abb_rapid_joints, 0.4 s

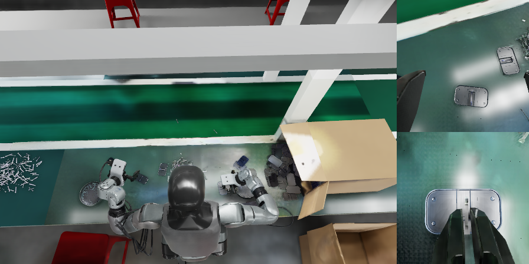R joints -18 -57 21 -3 3 -4 74, 186 -155 20, -10 58 -81, 99 15 -1, 5. L joints -5 49 53 -42 2 84 -83, 220 286 176, 75 -28 -60, -34 -94 2, 82. Camera -145 -21 1158, 49 0 -87, 1 -100 0
T_ROB_R: MoveAbsJ [-18.3,-57.3,20.9,-3.0,3.0,-4.0,73.6], vmax, fine, tool0;
T_ROB_R: g_MoveTo 5.0;
T_ROB_L: MoveAbsJ [-4.9,48.7,52.9,-42.2,2.1,84.3,-82.8], vmax, fine, tool0;
T_ROB_L: g_MoveTo 81.8;

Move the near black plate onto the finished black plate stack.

T_ROB_R: MoveAbsJ [-17.9,-56.9,21.0,-3.0,3.0,-4.4,73.3], vmax, fine, tool0;
T_ROB_R: g_MoveTo 17.8;
